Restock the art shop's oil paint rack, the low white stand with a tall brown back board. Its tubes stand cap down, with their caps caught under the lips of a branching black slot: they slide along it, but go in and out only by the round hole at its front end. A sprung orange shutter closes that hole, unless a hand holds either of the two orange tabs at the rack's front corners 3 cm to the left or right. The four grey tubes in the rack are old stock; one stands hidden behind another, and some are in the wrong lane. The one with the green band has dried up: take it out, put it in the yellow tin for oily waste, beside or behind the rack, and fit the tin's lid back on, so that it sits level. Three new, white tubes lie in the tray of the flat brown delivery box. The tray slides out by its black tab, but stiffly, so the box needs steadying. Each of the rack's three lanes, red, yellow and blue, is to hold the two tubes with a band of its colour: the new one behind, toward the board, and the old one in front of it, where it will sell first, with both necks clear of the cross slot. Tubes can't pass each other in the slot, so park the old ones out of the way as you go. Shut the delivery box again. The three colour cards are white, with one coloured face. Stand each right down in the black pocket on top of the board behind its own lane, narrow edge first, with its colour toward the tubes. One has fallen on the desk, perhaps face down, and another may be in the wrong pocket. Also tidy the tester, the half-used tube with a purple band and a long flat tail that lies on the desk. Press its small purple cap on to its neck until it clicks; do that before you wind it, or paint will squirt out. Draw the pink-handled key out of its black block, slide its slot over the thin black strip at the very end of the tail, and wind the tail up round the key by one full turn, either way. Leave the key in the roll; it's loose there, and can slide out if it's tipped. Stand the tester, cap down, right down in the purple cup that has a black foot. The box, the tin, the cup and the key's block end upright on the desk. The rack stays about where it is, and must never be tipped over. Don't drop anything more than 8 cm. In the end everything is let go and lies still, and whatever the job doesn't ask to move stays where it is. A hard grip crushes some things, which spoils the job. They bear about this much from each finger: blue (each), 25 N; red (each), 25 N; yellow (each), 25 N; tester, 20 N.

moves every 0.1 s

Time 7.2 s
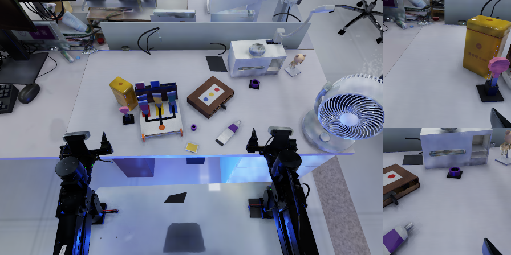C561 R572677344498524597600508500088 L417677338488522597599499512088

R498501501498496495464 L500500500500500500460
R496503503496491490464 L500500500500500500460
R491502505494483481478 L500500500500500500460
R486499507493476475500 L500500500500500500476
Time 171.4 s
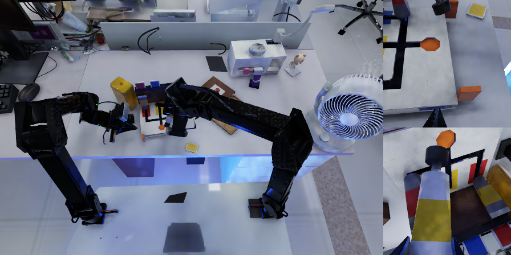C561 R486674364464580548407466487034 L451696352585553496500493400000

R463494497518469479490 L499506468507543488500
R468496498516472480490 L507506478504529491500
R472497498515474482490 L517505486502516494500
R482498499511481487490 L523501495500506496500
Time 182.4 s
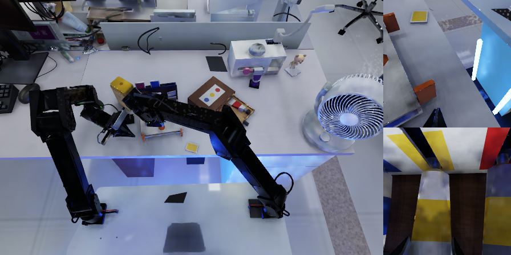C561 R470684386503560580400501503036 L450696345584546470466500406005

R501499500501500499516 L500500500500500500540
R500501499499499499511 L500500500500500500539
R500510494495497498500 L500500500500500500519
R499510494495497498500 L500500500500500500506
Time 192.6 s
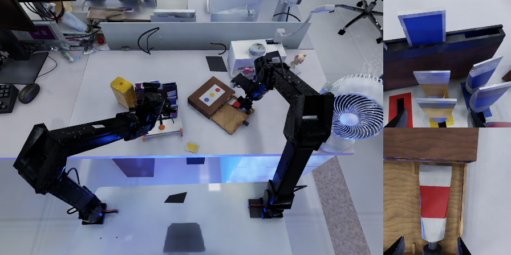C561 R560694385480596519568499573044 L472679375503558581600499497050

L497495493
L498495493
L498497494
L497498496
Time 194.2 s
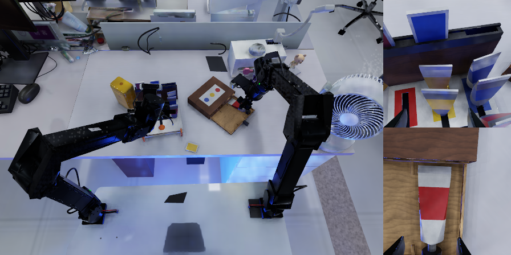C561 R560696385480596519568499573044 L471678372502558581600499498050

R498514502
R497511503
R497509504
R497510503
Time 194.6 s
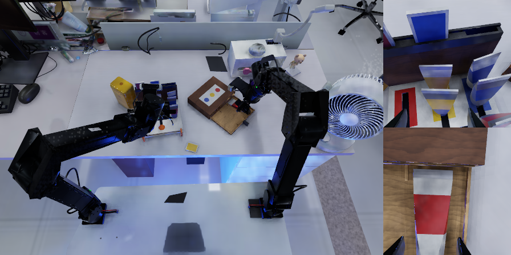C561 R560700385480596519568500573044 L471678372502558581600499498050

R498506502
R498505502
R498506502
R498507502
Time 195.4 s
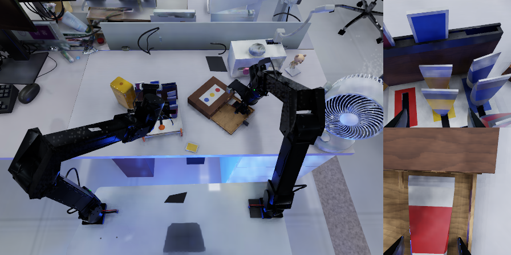C561 R559704386480596519568500573044 L471678372502558581600499498050

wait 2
R500501501500500499494
R500501501500500499494
R501500501500501499488
R502500501500501499488
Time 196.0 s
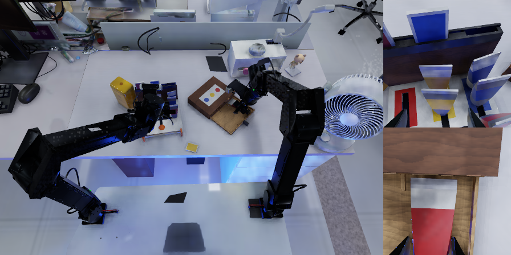C561 R558704386480596519568500573032 L471678372502558581600499498050

R502501501500500499488
R502500501500500499488
R502500500500500500494
R502501500500500500494
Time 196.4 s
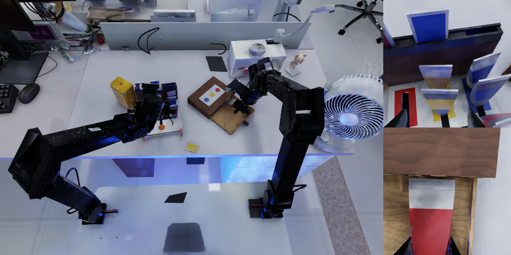C561 R558704387480596519568500573029 L471678372502558581600499498050

R501494499500500500494
R501488499500500500504
R500475492500498500500
R497463487500496501500
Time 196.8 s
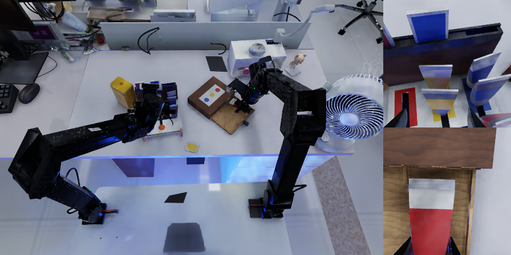C561 R559702385482597518568499573029 L471678372502558581600499498050

R488467478501491501500
R480478471500487502500
R476486467499486502500
R476491467499486503500
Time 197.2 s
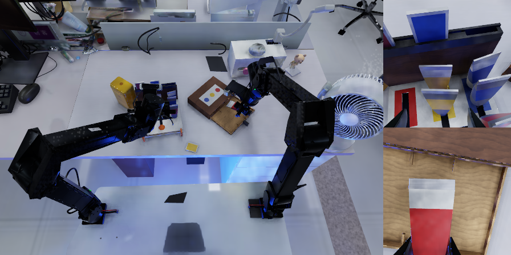C561 R555693377481597516559498581029 L471677372502558581600499498050

R475494467500487503500
R474496467499487503500
R474499468500487503500
R475502468500487503500
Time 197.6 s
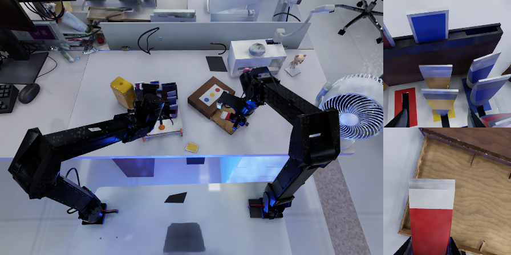C561 R547693363478597512544499590029 L471677372502558581600499498050

R475504469500488503500
R475507471501488503500
R477510473501488503500
R480510477501489503500
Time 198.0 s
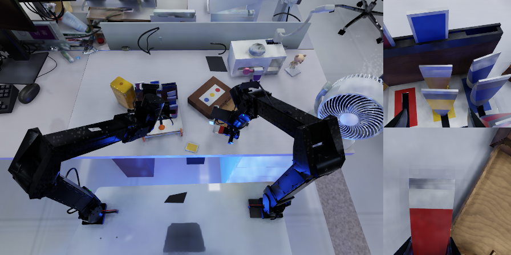C561 R540698351477597508530499595029 L471677372502558581600499498050

R484506484501491503500
R488507489501493503500
R490508491500495503500
R491508492500496503500
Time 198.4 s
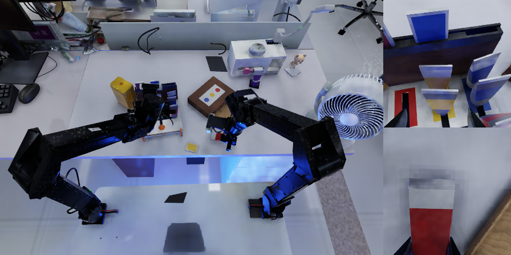C561 R537701347476597507524499597029 L471677372502558581600499498050

R491506493500496503500
R492505494499496503500
R493503495499497503500
R494504496499498503500
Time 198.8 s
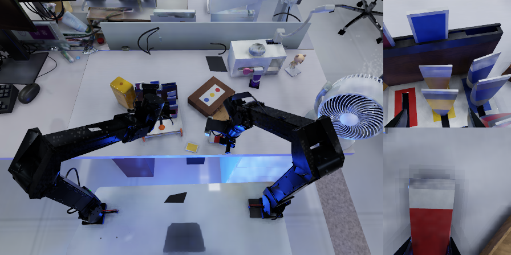C561 R536704346476597507521498598029 L471677372502558581600499498050

R495505496499499503500
R495506497499499503500
R495505497499499503500
R495502498499499503500
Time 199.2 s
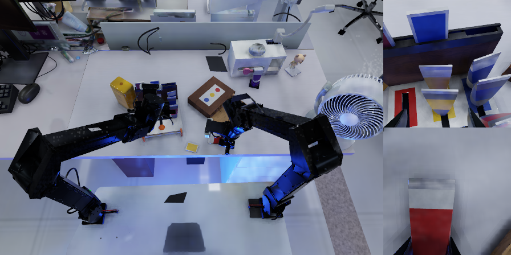C561 R536706346475597507521498598029 L471677372502558581600499498050

R496500497
R497500497
R497499497
R497499497
R497500496
R497500497
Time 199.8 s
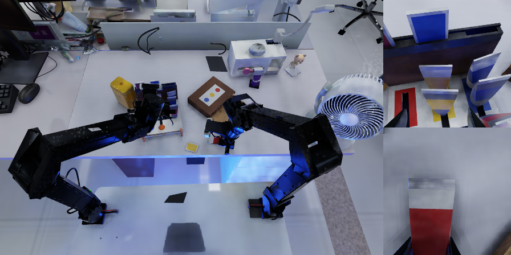C561 R536706346474596507521499598029 L471677372502558581600499498050

R497500497
R498500498
R499500498
hold
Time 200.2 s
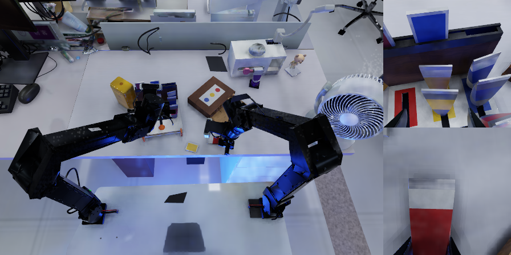C561 R535706345473596506520500598029 L471677372502558581600499498050

hold
R500500499500500500515 L500500500500500500492
R500500499500500500515 L500501500500500500492
R500499500500500500510 L500500500500500500495
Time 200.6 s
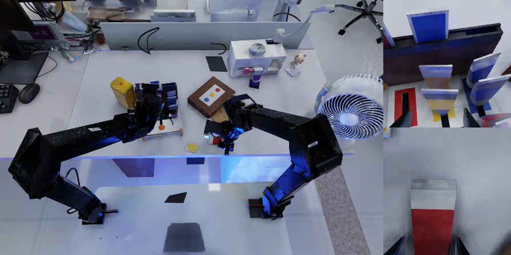C561 R535706345472596505520500598042 L471677372502558581600499498043

hold
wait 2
L506495497498507503500
L511489494495514506500
L522486488491526510500
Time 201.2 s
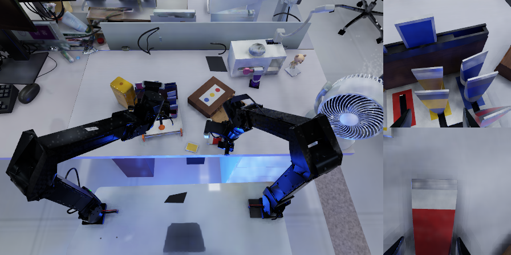C561 R535706345473596505520501598043 L473675372506560580600502491042

L530487483488534514500
L535497478488540514500
L537506476488541513500
R504486501 L540518473489543512500
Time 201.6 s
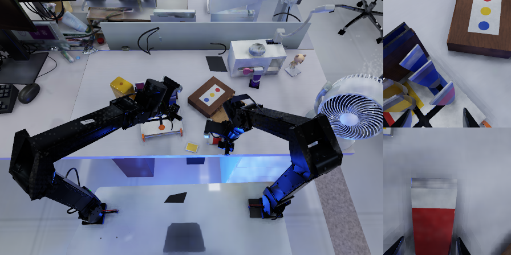C561 R535705345473596505520501598043 L487671365532574559581511442042

R508472500 L542522473490543509500
R518463499 L543528472492544505500
R527462496 L544532472493544502500
R529467494 L544536472494545498500
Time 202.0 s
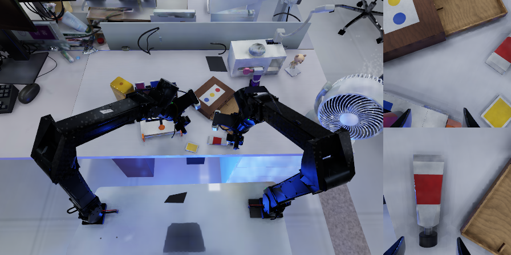C561 R543692346474596507521498598043 L503682357551581528540507409042

R527472494 L544537472495545494500
R518481495 L539535475496541491500
R511487496 L535531478498537488500
R503494497 L525520483499527489500
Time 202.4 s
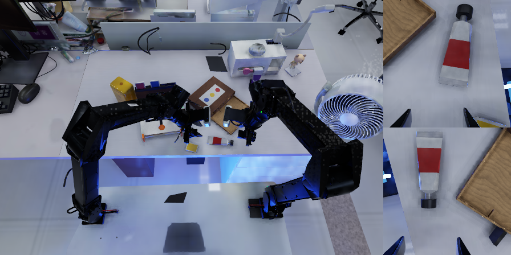C561 R550685345474596506521500598043 L516696350564576497494500400042

R499498498 L517512487499519491500
L509503493499511494500
R498499500 L505500495499506497500
R498499500 L502499495498503498500
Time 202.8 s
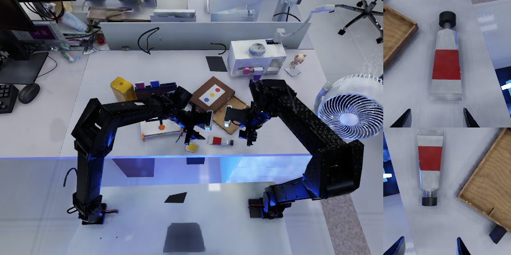C561 R550684345474596506520500598043 L519698349567573490483502402042

R498499500 L501500495497502499500
L500501495497502499500
L500501495497502499500
L500500496
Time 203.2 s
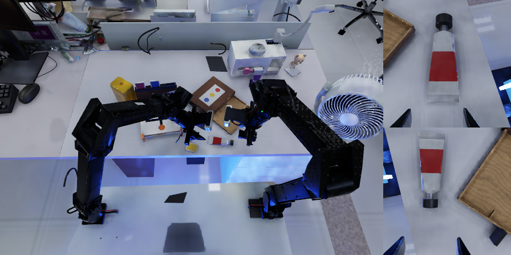C561 R550684345473596505520500598043 L519698348568572488481501402042

L500500497
hold
hold
hold
L506507498
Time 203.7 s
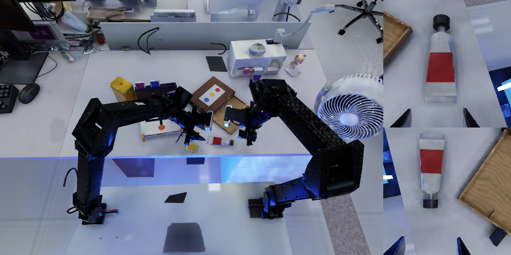C561 R550684345472596505520500598043 L519698348568572487481500402042

L511512497
L510511498
L509508500
L508507502
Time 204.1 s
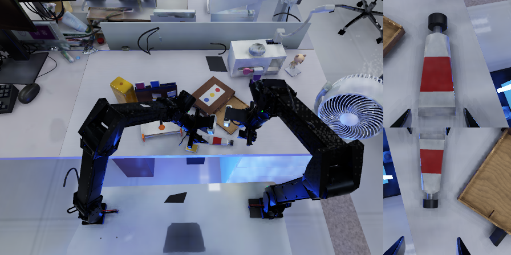C561 R550684345472596505520500598043 L522702347568572485480499402042

L508507501
L506504502
L506503502
L506504502
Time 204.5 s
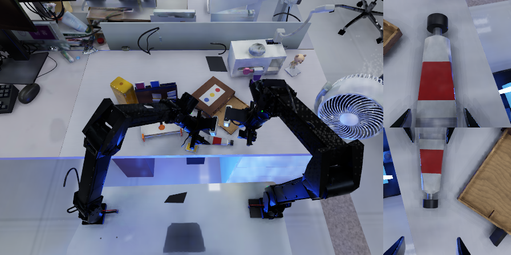C561 R550684345472596505520500598043 L525704346568572485480499402042

L506505501
L506505502
L505504503
L503502503
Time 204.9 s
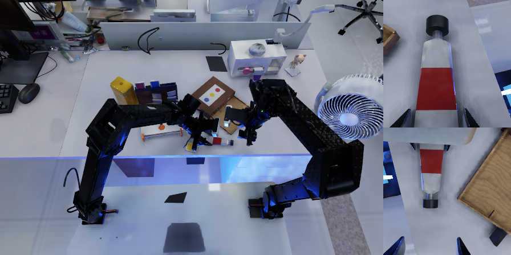C561 R550684345472596505520500598043 L526706346568572485480499402042

L501501502
L500501502
L500501502
L500501502
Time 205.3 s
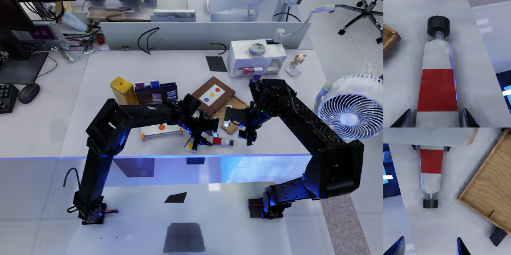C561 R550684345472596505520500598043 L527706346568572486480499402042

hold
hold
hold
hold
R500500500500500499492 L499501500501499500492
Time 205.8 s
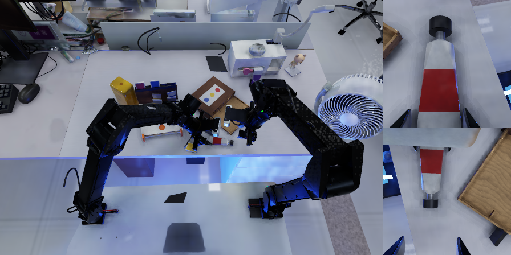C561 R550684345472596505520500598041 L527706347568572487481500402041

R500500500500500499492 L499501500500499500492
R501501500500500499484 L499501499500500500484
R501501500500500499484 L499501500500500501484
R501500500500500499484 L499501499500500501484
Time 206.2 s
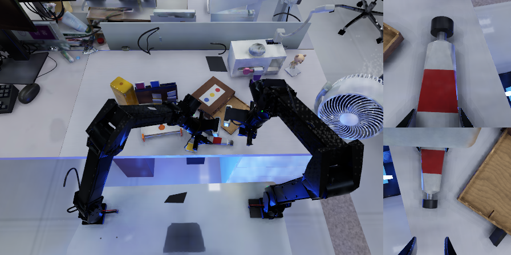C561 R550684345473596505520500598021 L527706347569572487481500402035

R501500500500500499485 L499501499500500501492
R500500500500500500488 L499501499500500500492
R500500500500500500491 L499501499500500500492
R500500500500500500494
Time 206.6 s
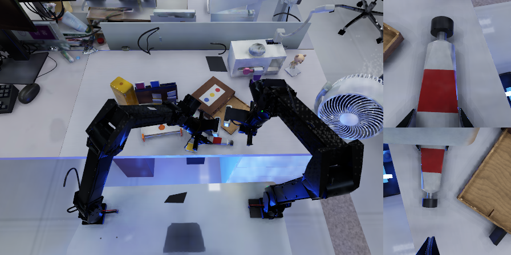C561 R550684345473596505520500598000 L527706347569572487482501402035

hold
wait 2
L499496500
L499491500
L496477501501501501490
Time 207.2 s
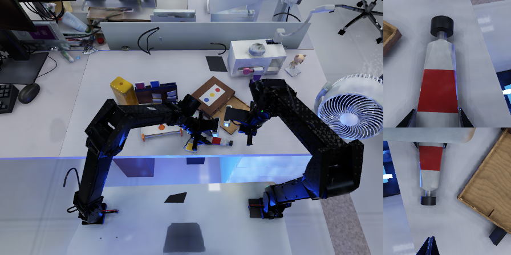C561 R550684345473596505520500598000 L525705346567573487482499402035

L494462503503502499490
L489455507517509498490
L484456511529515499490
L478463512535519503490
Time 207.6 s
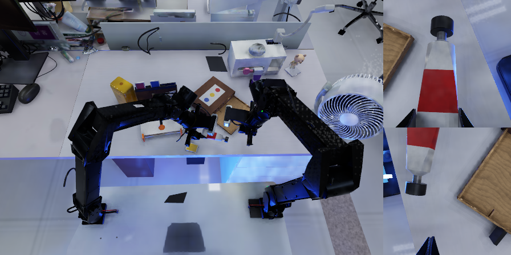C561 R550684345473596505520500598000 L519692348562578497470520407035

L475468512535520505490
R490503502502499507500 L473470514535521507490
R479506505503498513500 L472471515534522508490
R460509510505497523500 L471472515533523510490
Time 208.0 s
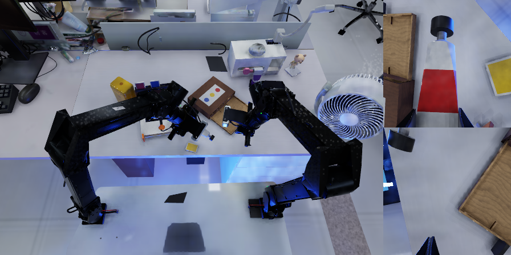C561 R547685345467594506519501598000 L508684351553584514447546428035

R446511514506496530500 L471474515533523512490
R439512516506496533500 L470477515532523514490
R438510517507497533500 L470479516531522516490
R438508518508497533500 L470481516529522519490
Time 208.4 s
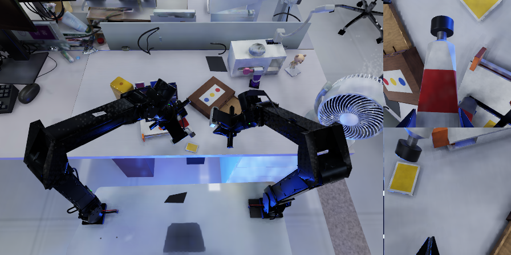C561 R524693349432573507513502599000 L493677356539585535418549471035

R439506518508497533500 L471483516528522520490
R441504517508496534500 L471487515527522522490
R443503515509496534500 L473489516526522523490
R456499509507498523500 L478491516523520523490
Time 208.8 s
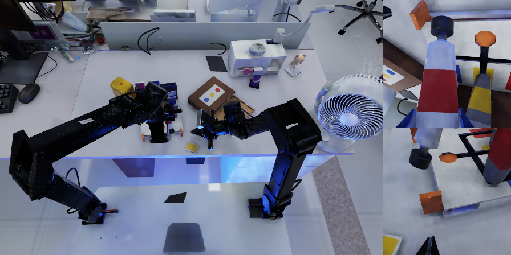C561 R503700353410542508509502600000 L480675360523583550403523507035

R467495504505499513500 L482492515520517521490
R475493501503500506500 L489493512515513515490
R479496500 L495493510511509509490
R481495500 L501498508507505503490
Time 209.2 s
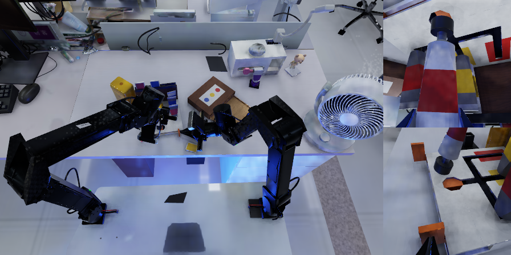C561 R494699352407536508508500600000 L475676362514580558403500523035

R481496500 L503503506504502499490
R487496501 L505501505503501497490
R494496501 L506496506503500497490
R498496502 L506494506503500497490
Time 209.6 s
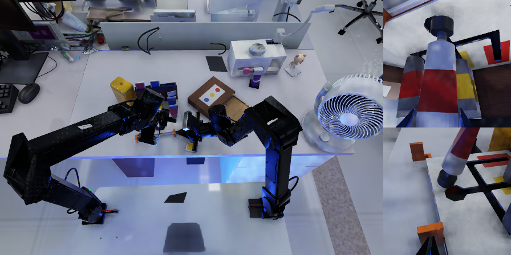C561 R490699352407536508509500600000 L474678362514579559403499524035

R498496502 L505494505502500497490
R498496501 L505493505502501497490
R498496501 L506494505502501497490
R499497501 L505494504502501497490
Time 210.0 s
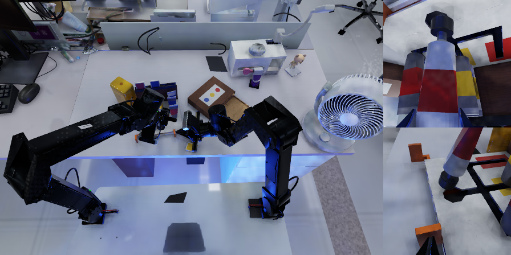C561 R490699352407535509510500600000 L475677363515578560403500524035

R499498500 L503496503
L502498501
L501498500
hold
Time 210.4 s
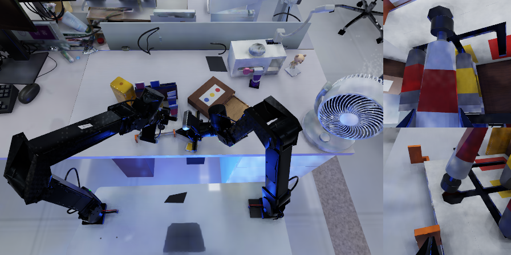C561 R490699353407535509510499600000 L475677363516578561403501524035

hold
L501501501501498498490
L501503502502496497490
L500508501502497497490
L498511501502498499490
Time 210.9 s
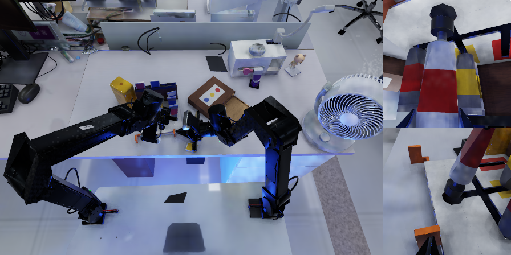C561 R490699353407535509510499600000 L476678364517576563403503522034

L498508497506498498490
L498505495511498497490
L497502494512499497490
L497500495513499496490
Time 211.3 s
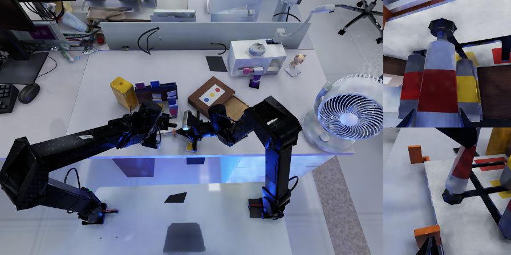C561 R490699353407535509510499600000 L475681362518569570403503522034

L498499498509499498490
L499500498507499498490
L498501497507499498490
L497503496506499498490
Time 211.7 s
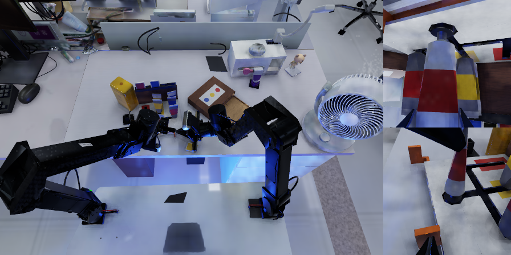C561 R490699353407535509510499600000 L475682360520561577403504523034

L498503499504499499490
L499505500
L499506500
L498506499
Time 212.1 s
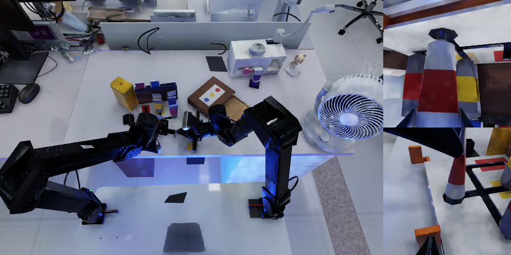C561 R490699352407535509509499600000 L475683359521559578403505523034

L498503500
L498502500
L498502500
L499502500
L499502500
L498502500
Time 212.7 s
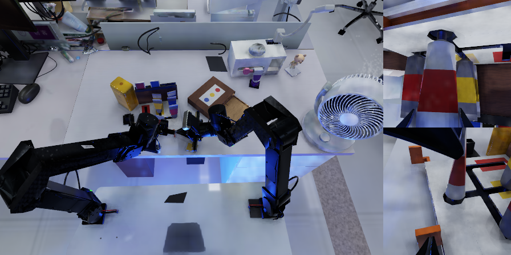C561 R490699352407535509509499600000 L475683360520559578403504522034

hold
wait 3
L499499504
L499498509
L499497512
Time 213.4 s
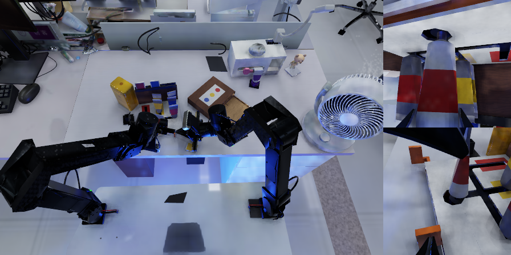C561 R490699352407535509509499600000 L474683361520559579402503522034

L500496512
L500496514
L500497516500499500490
L499498517500497500490
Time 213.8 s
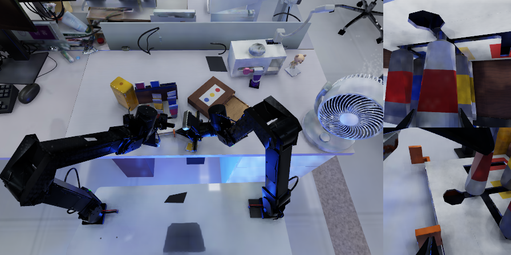C561 R490699352407535509509499600000 L473683366519559579402503521034

L499499517500495499490
L499499512500496499490
L499498505
L500498502
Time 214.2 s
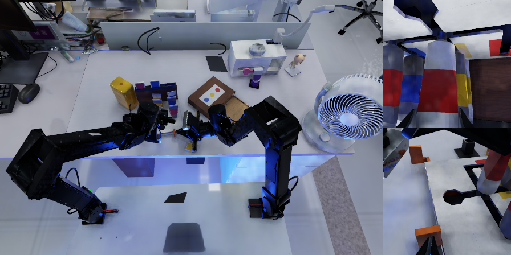C561 R490699352407535509509499600000 L473683370516559579402503518034

L496498501
L493498500
L492498499
L492498499
